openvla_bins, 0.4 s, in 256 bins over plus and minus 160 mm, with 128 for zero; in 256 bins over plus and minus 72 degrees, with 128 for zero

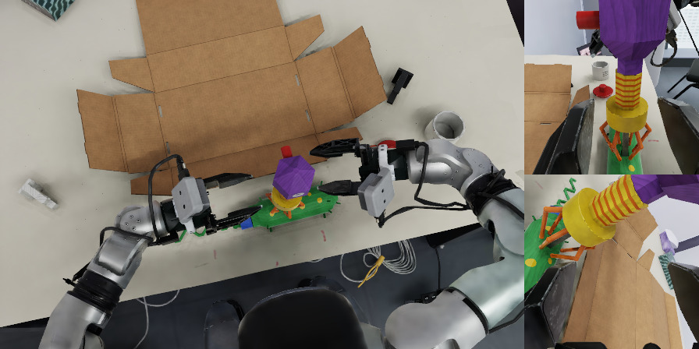R 91 -6 814, -95 8 30, -25 -77 -59, 66. L -18 28 781, 96 -26 13, 29 91 -29, 45. Camera 933, 0 -27 -96

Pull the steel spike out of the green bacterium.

138 148 169 80 153 131 210 131 133 143 128 130 127 145
